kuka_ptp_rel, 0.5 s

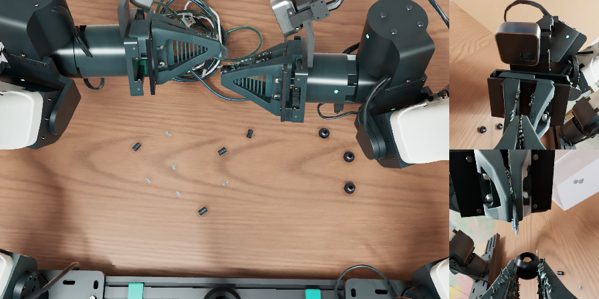R joints 20 96 25 61 -68 27, 252 -5 176, 7 100 -6, 80 -9 -59, 14. L joints -15 90 29 53 70 -31, 271 21 210, 9 -99 -5, -79 -10 60, 2. Camera -8 -9 685, 32 2 -95, 3 -100 -1

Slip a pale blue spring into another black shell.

R: PTP_REL {A1 0.12, A2 -0.34, A3 0.26, A4 -1.42, A5 0.20, A6 -0.50}
R: GRIP(7.1)
L: PTP_REL {A1 0.01, A2 0.11, A3 -0.01, A4 0.25, A5 -0.01, A6 0.06}
L: GRIP(0.0)
